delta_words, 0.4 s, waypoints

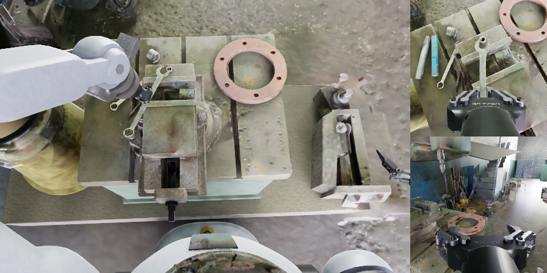R 459 686 230, -43 25 87, 90 0 44, 102. L -164 755 374, 10 97 24, 92 0 -39, 15. Camera 966, 0 94 33, 100 0 0

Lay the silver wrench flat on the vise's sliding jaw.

L right 67 down 22 near 32 cw 10 close 15
